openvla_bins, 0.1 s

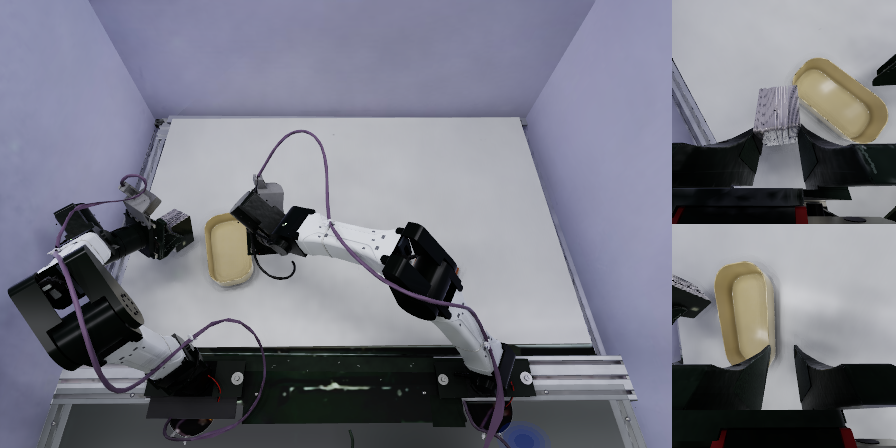R -182 49 890, -40 -5 92, 92 -6 40, 34. L -392 20 883, 49 -38 79, 83 46 -30, 47. Camera 849, 0 -50 -86

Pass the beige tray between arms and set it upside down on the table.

127 128 129 128 128 128 99 127 128 128 130 129 126 74
